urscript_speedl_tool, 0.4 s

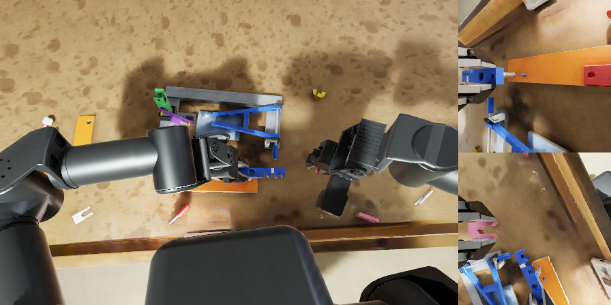R 226 674 181, -10 99 11, -91 -14 38, 27. L 37 737 181, 51 86 -1, 1 0 100, 26. Camera 848, 0 95 31, 100 0 0

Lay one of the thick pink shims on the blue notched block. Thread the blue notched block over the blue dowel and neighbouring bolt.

speedl(in_tool([0.000, 0.000, 0.000, 0.00, 0.00, 0.00]), a=5) # right
rq_move(224) # right
speedl(in_tool([-0.001, -0.005, 0.010, 0.02, 0.02, 0.02]), a=5) # left
rq_move(229) # left
